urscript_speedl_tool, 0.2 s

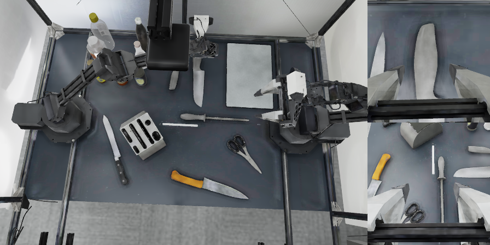R 230 739 257, -81 58 3, 4 0 100, 62. L 63 975 578, 2 91 42, 100 0 -3, 61. Camera 1037, 0 96 26, 100 0 0

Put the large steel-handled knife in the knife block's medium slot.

speedl(in_tool([0.000, 0.000, 0.000, 0.00, 0.00, 0.00]), a=5) # right
rq_move(0) # right
speedl(in_tool([-0.001, 0.003, 0.029, 0.00, 0.00, 0.00]), a=5) # left
rq_move(1) # left
